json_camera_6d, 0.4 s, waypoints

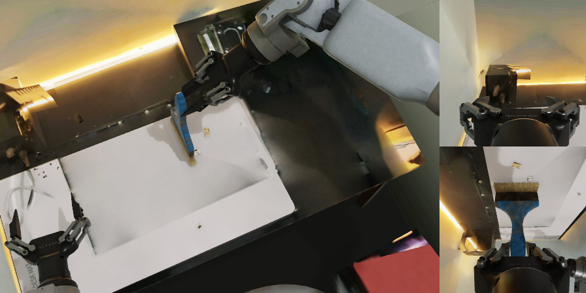R -69 -76 1014, -74 52 43, 40 85 -34, 30. L -324 100 1007, -30 -77 57, 95 -29 11, 102. Camera 1090, 0 -36 -93
{"right": {"position": [-0.069, -0.076, 1.014], "rotation": [0.546, 0.075, 0.834, 0.402, 0.851, -0.339], "gripper": 0.030}, "left": {"position": [-0.324, 0.100, 1.007], "rotation": [-0.083, -0.573, -0.815, 0.951, -0.289, 0.106], "gripper": 0.102}}

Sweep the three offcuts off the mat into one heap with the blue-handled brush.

{"right": {"position": [-0.039, -0.072, 1.017], "rotation": [0.608, 0.225, 0.761, 0.127, 0.919, -0.373], "gripper": 0.000}, "left": {"position": [-0.324, 0.100, 1.007], "rotation": [-0.083, -0.573, -0.815, 0.951, -0.289, 0.106], "gripper": 0.102}}
